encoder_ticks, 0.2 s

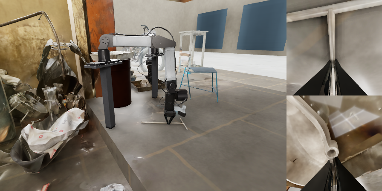R joints -55 170 70 9 0 24, 167 -556 57, -1 0 -100, -98 -19 1, 7. L joints -146 182 98 -6 0 9, -300 102 13, 1 0 -100, -44 90 0, 10. Camera -615 963 495, 47 -82 -32, -87 -50 -2
1417,3980,2849,2149,2052,2317,7,392,4122,3159,1979,2046,2147,10

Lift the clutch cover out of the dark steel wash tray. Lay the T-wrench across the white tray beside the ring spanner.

1417,3980,2849,2149,2052,2317,0,393,4109,3141,1977,2048,2148,0
